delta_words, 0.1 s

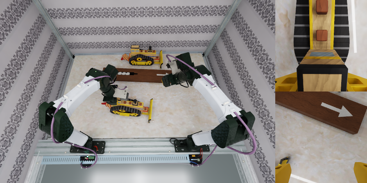R 192 645 445, -17 86 47, 94 0 35, 77. L -134 706 342, 25 97 -4, -13 0 -99, 31. Camera 848, -1 87 49, 100 1 0

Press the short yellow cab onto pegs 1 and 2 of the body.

R right 0 tipaway 0 open 1 L left 2 up 3 near 8 tipnear 1 tipleft 1 close 31
